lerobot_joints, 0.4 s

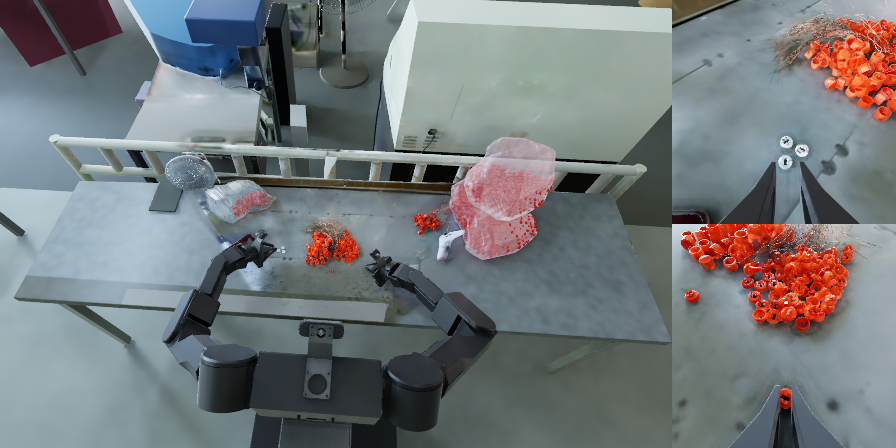R joints -44 38 70 -73 -51 19 17, 510 -132 13, 45 65 -61, 82 -58 0, 8. L joints 31 -36 -30 65 40 -38 -26, 547 239 49, 58 -60 -55, -71 -71 2, 16. Camera -156 -38 1316, 55 3 -84, 7 -100 1
{"right_j1.pos": -44.3, "right_j2.pos": 37.9, "right_j3.pos": 70.2, "right_j4.pos": -72.6, "right_j5.pos": -51.4, "right_j6.pos": 19.5, "right_j7.pos": 16.8, "right_grip.pos": 8, "left_j1.pos": 31.1, "left_j2.pos": -35.6, "left_j3.pos": -29.5, "left_j4.pos": 64.9, "left_j5.pos": 40.2, "left_j6.pos": -38.2, "left_j7.pos": -25.9, "left_grip.pos": 16}

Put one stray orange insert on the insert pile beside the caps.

{"right_j1.pos": -46.4, "right_j2.pos": 37.8, "right_j3.pos": 69.1, "right_j4.pos": -73.6, "right_j5.pos": -53.5, "right_j6.pos": 20.0, "right_j7.pos": 20.3, "right_grip.pos": 0, "left_j1.pos": 28.2, "left_j2.pos": -39.7, "left_j3.pos": -27.5, "left_j4.pos": 70.8, "left_j5.pos": 42.7, "left_j6.pos": -38.0, "left_j7.pos": -27.9, "left_grip.pos": 17}
